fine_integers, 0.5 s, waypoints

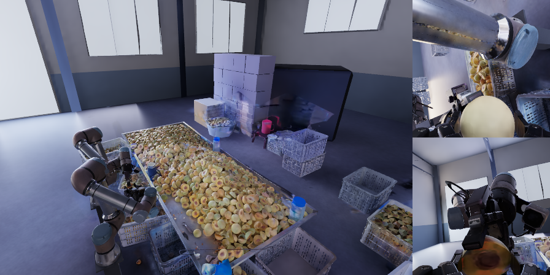R 229 -107 749, -26 96 12, 95 28 -15, 64. L 229 -109 744, -9 -81 -57, 17 56 -81, 72. Camera 106 -1429 1685, 45 79 -41, 87 -50 0
22889,-10678,74885,-10113,-11312,-9391,6386,22874,-10872,74380,-3034,-27670,14466,7164

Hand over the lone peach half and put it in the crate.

22901,-10678,74876,-10115,-11306,-9393,8760,22880,-10885,74426,-3039,-27667,14482,6378
